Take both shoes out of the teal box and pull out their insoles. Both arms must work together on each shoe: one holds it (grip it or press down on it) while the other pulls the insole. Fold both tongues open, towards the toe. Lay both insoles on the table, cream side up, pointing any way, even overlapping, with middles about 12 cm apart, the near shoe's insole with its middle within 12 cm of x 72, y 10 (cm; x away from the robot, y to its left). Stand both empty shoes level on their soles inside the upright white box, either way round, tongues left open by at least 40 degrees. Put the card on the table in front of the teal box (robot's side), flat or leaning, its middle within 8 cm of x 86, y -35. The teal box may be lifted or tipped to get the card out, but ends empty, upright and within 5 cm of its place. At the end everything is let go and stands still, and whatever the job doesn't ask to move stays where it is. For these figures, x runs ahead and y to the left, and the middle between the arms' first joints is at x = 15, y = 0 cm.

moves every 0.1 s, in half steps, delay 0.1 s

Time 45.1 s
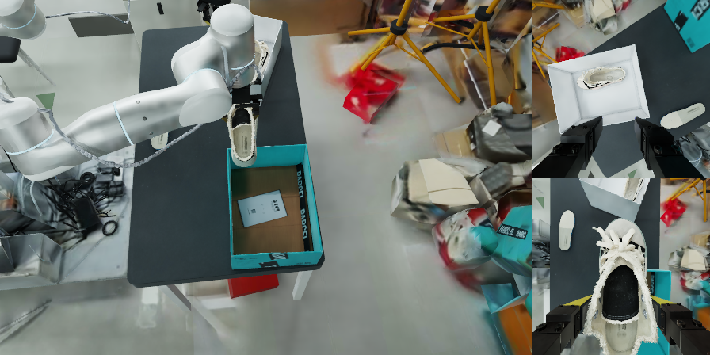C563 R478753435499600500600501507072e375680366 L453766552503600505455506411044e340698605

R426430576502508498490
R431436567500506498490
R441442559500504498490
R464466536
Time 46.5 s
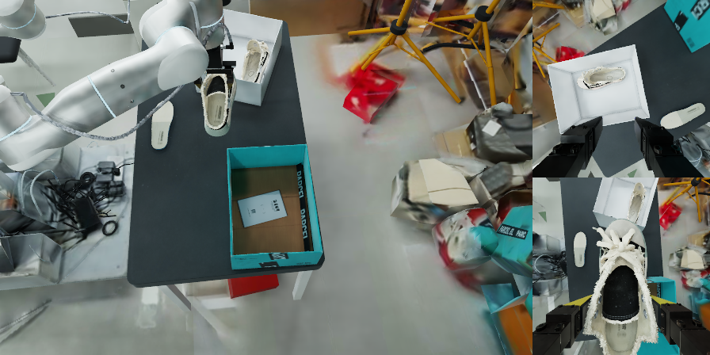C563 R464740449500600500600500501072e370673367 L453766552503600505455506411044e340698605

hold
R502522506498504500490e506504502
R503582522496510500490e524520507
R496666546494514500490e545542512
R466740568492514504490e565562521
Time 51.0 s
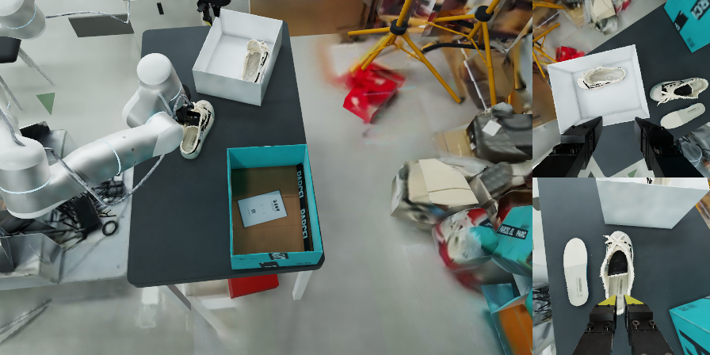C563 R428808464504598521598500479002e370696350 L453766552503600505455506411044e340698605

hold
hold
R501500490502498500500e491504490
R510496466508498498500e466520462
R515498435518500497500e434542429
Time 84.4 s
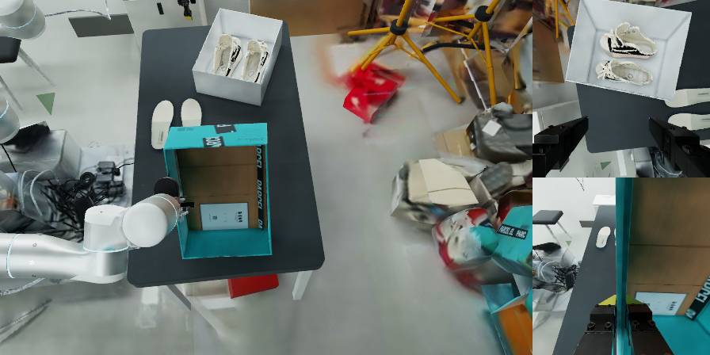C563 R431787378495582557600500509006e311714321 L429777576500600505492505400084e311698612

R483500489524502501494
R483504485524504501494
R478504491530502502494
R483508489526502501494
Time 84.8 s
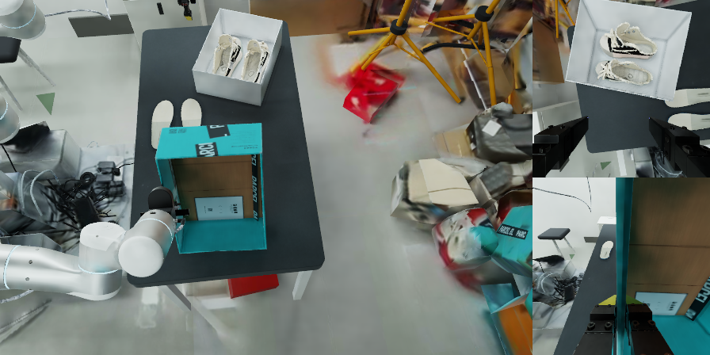C563 R428787377494572569600499509006e307722320 L429777576500600505492505400084e311698612

R483508485524502503494
R479504489530502502494
R483508489526502501494
R481512485526504503494
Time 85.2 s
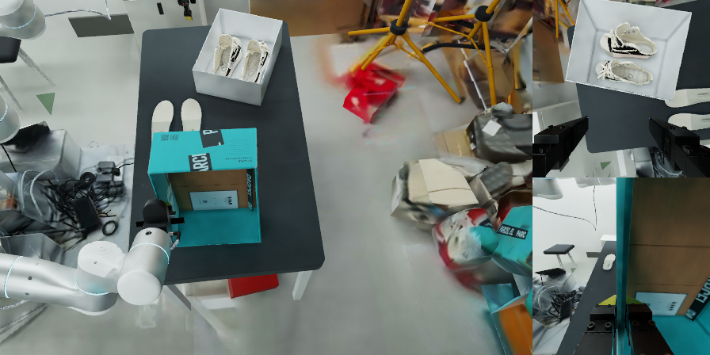C563 R424789375494558581600499508006e304731319 L429777576500600505492505400084e311698612

R479506489530502502494
R481508489526502501494
R481510487528502503494
R479504487534500502494
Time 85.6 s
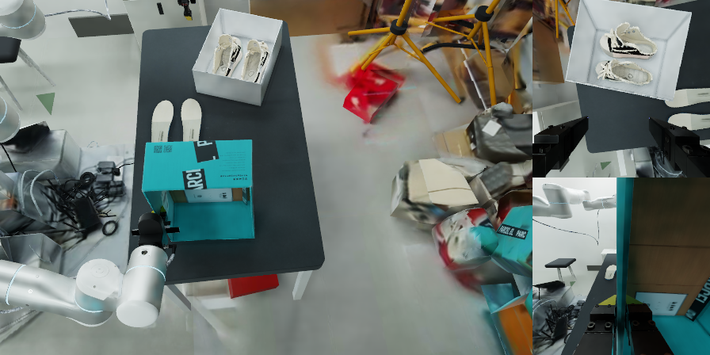C563 R419790374493541591600500508006e301740320 L429777576500600505492505400084e311698612

R487510489524502501494
R487510487524504503494
R483498489534500502494
R479506489540500502494
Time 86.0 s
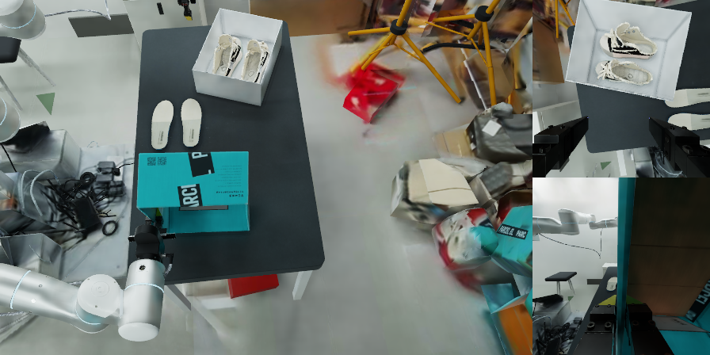C563 R416791373492522597600499508007e301748321 L429777576500600505492505400084e311698612

R481510487540502504494
R481506489540502504494
R481506489540502504494
R481506489538502502494
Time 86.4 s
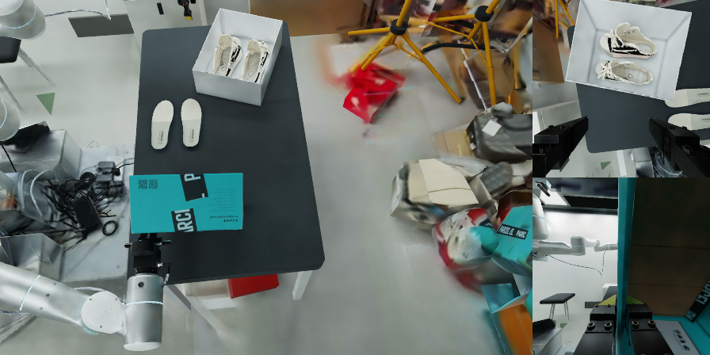C563 R411791371492494600600500508007e300760324 L429777576500600505492505400084e311698612

R481506489536502502494
R484504491530500502494
R488504493524500503494
R496502496516500501494
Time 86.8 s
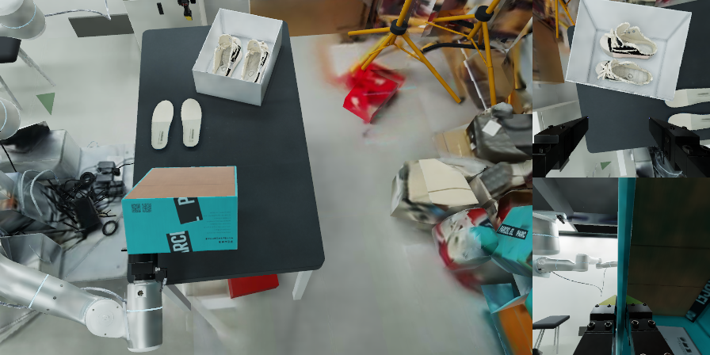C563 R407792369493471595600500507007e300770327 L429777576500600505492505400084e311698612

R498500498508500498494
R500498508
R497494518
R497494528
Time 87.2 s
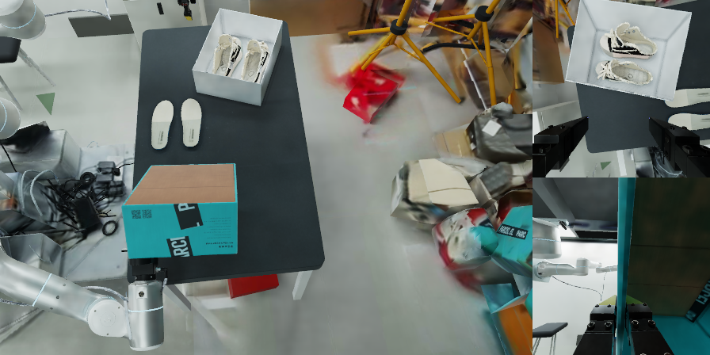C563 R407793370493466594600500507007e301773328 L429777576500600505492505400084e311698612

R494496532
R494496532
R492496532
R492496532
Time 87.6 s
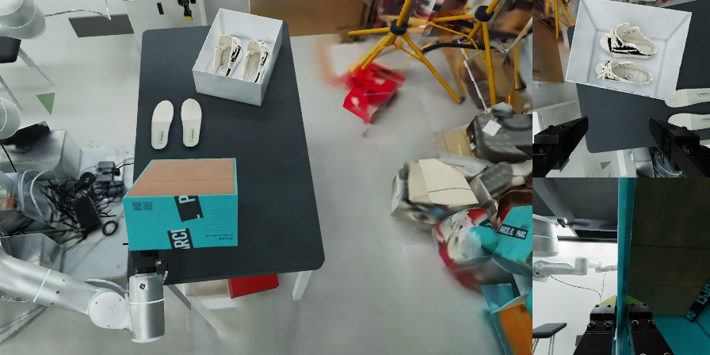C563 R407793376493467594600500507007e298774329 L429777576500600505492505400084e311698612

R494496532
R494496532
R495494522
R511486517486500497494
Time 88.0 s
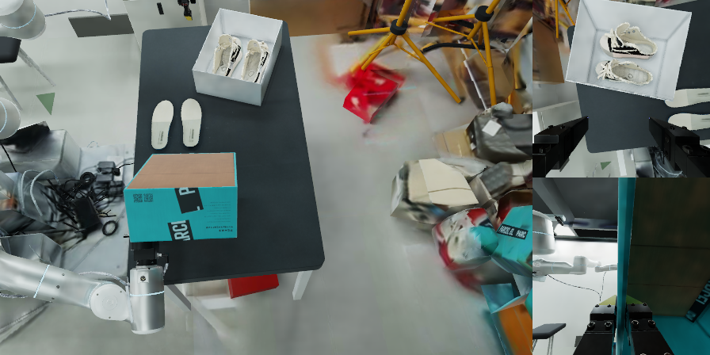C563 R406793381493466594600500507007e296774329 L429777576500600505492505400084e311698612

R529478514470500496494
R536460508464500494494
R540456508462498494494
R538460510462498494494
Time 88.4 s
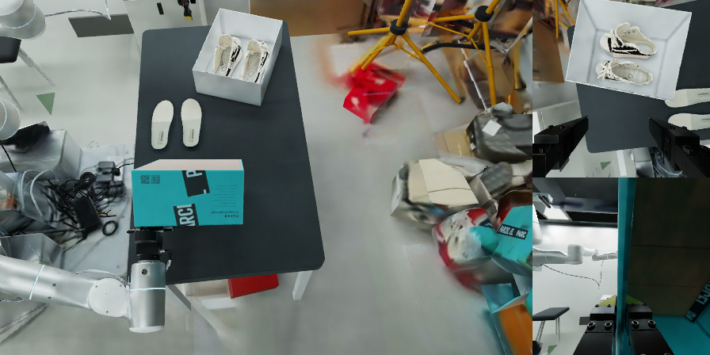C563 R413790383494490599600502506007e298764325 L429777576500600505492505400084e311698612

R542460510462498494494
R536464510466498494494
R532466510470498494494
R518478507484498495494
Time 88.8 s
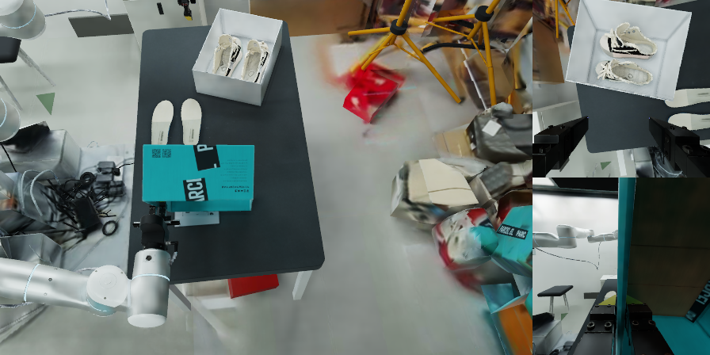C563 R420785384494516599600501506007e301753322 L429777576500600505492505400084e311698612

R506486504
R500496502
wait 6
R504500500494500500494
R508500500486500499494
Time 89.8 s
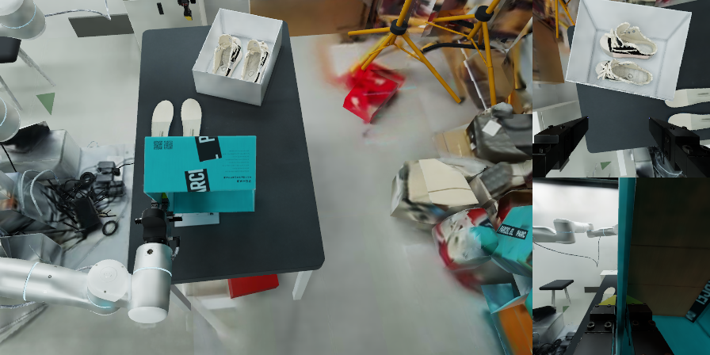C563 R421783385493518598600500507007e303749321 L429777576500600505492505400084e311698612

R516500503472500499494
R524500503462500496494
R524496507460498496494
R524498509462498496494
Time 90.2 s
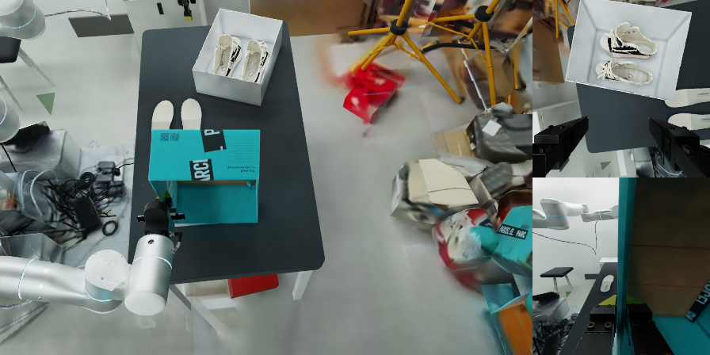C563 R424785384494538592600500506007e304741320 L429777576500600505492505400084e311698612

R524500507462498496494
R522500507460498498494
R524498507460498498494
R524500509460498496494
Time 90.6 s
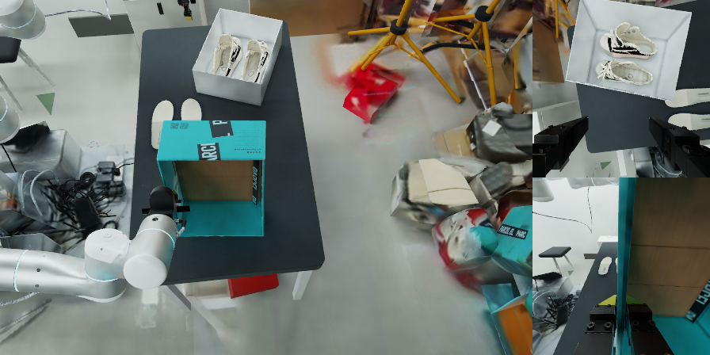C563 R429785384495562578600501506007e308728319 L429777576500600505492505400084e311698612

R524502507462498496494
R524504507462496496494
R526506507460498496494
R528508509460498498494
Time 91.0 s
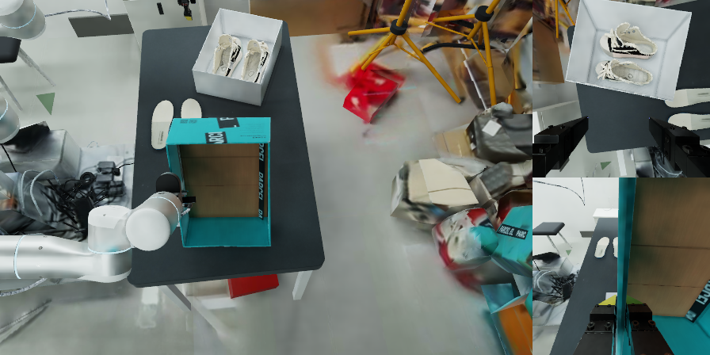C563 R434787384496581558600500506007e314715321 L429777576500600505492505400084e311698612

R526510509462496498494
R528512507464498496494
R518508505476498497494
R516512505480498499494
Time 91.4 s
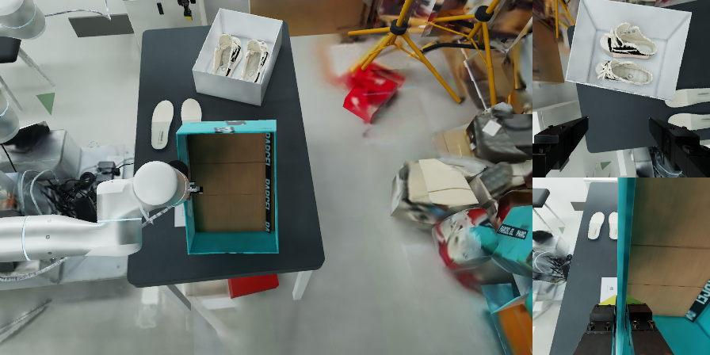C563 R439789386497594534600500508007e323703325 L429777576500600505492505400084e311698612

R524518499476500499494
R528518503474498499494
R526520503476500499494
R526520501478500497494
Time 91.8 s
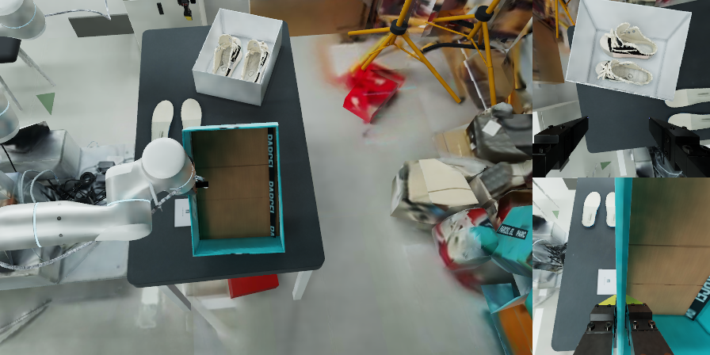C563 R443792386498598521600500507006e329697328 L429777576500600505492505400084e311698612

R526522499478500497494
R524520499480500499494
R524520501482498499494
R526520499482500499494
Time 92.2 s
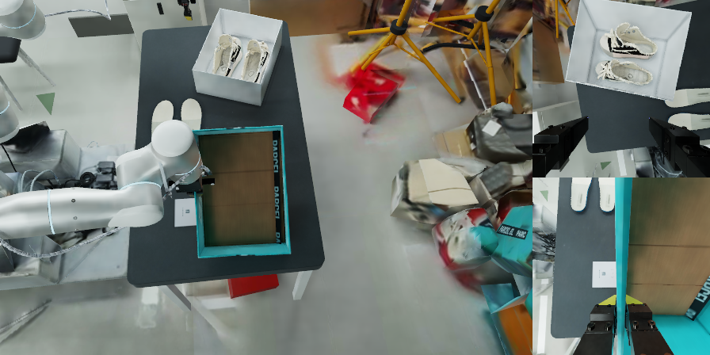C563 R447795386499600507600500507006e338692333 L429777576500600505492505400084e311698612

R526522499482500499494
R528522499480500497494
R522518499484500497494
R522518499486498499494
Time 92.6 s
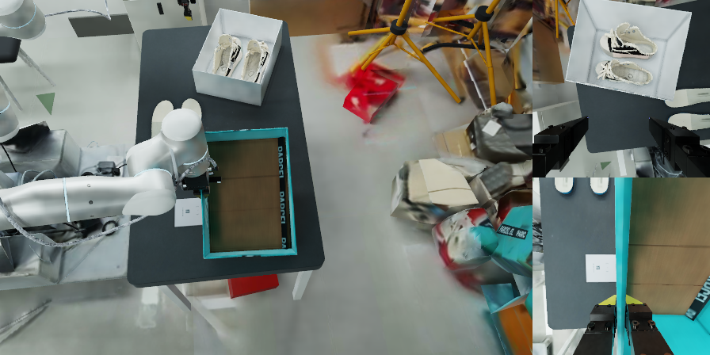C563 R451799387501600495600500507006e346689338 L429777576500600505492505400084e311698612

R524518497486500499494
R528520497486500499494
R528520499486500499494
R528522497484500497494
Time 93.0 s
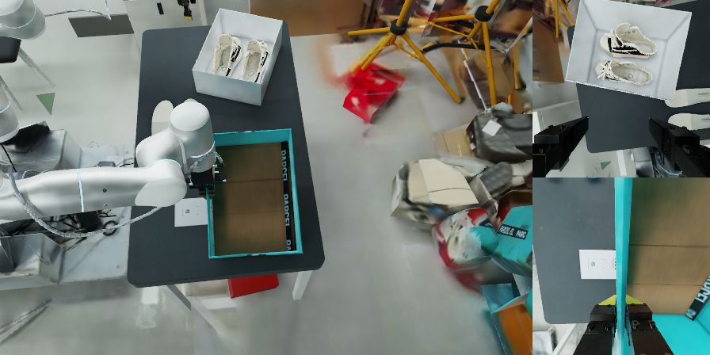C563 R455803387501599486600500508006e353687342 L429777576500600505492505400084e311698612

R526520497486500497494
R524520499488500499494
R526520497486500499494
R526520495486500499494
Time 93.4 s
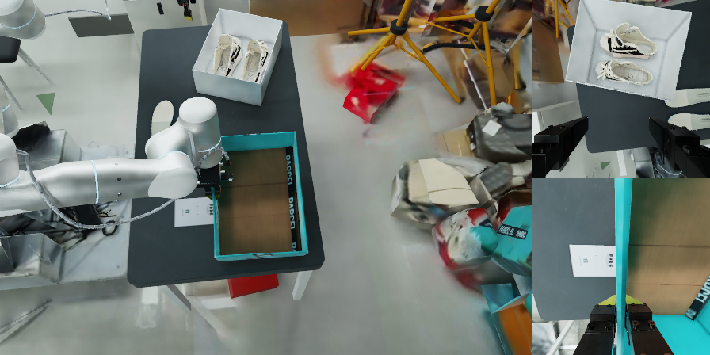C563 R460806388502597477600500508006e360686348 L429777576500600505492505400084e311698612

R526522497486500499494
R526522495486502497494
R526520497486500497494
R524518497488500499494
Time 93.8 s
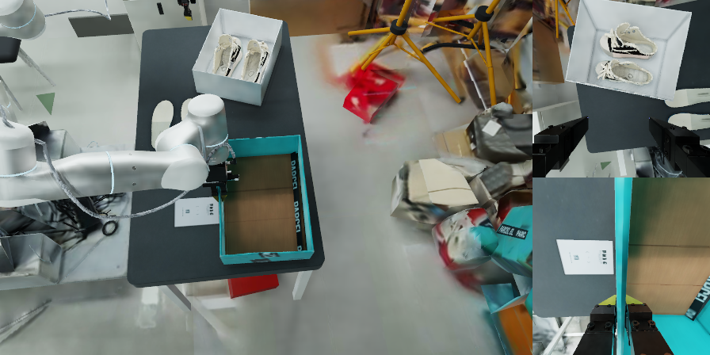C563 R464810388502595469600500507006e368686354 L429777576500600505492505400084e311698612

R524520497490500499494
R524522495488500499494
R522524493488502499494
R520522495490500497494
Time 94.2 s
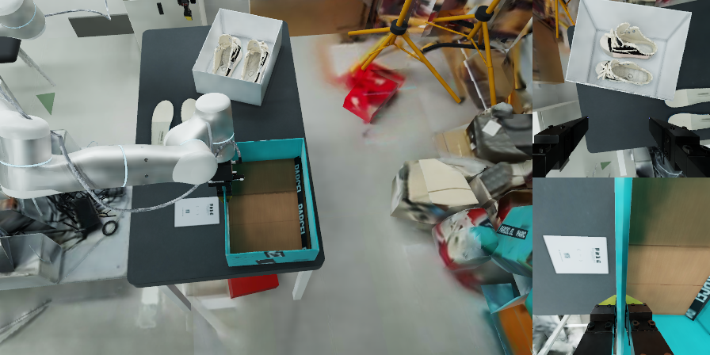C563 R468814389503593462600500508006e374687359 L429777576500600505492505400084e311698612

R514522495492500498494
R506524492
R504516492
R504510492
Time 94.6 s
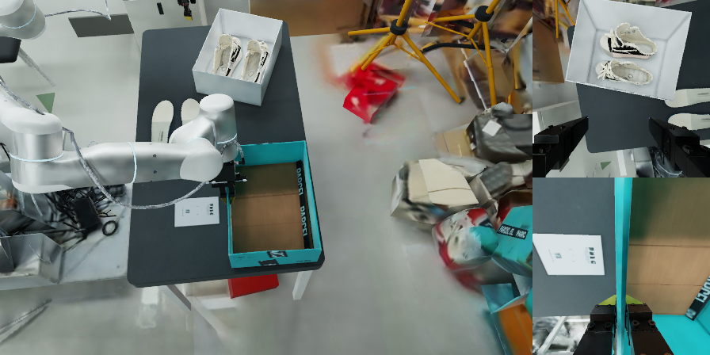C563 R470819389503591459600500508006e377689362 L429777576500600505492505400084e311698612

R506502492500500500526
R504500494500500500526
R502500494500502498519
R502502494
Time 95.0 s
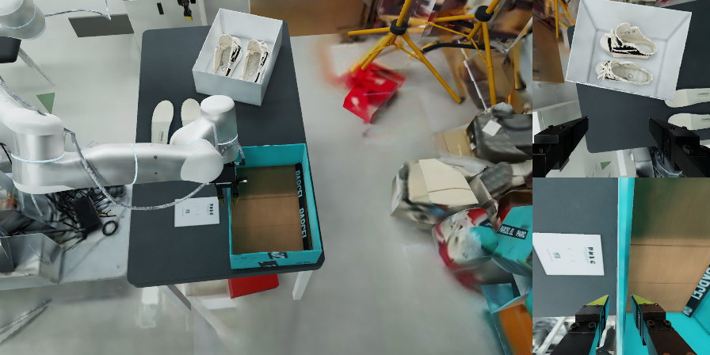C563 R470819389503591459600500508030e378689362 L429777576500600505492505400084e311698612

R502502494
R500502494
R500502494
R500488494
R500474494
R496446494
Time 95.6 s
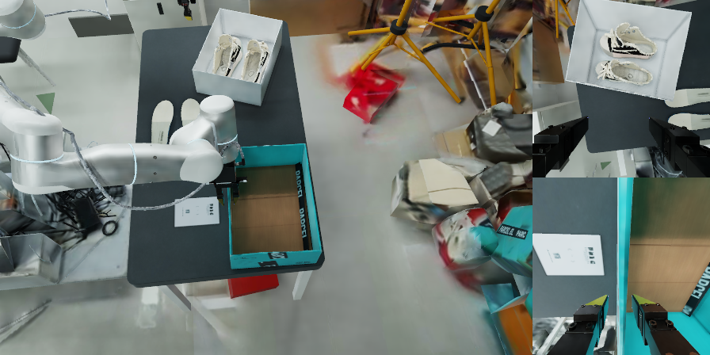C563 R470818389503591459600500507032e377688362 L429777576500600505492505400084e311698612

R490426495
R468422494
R448426495
R438440495
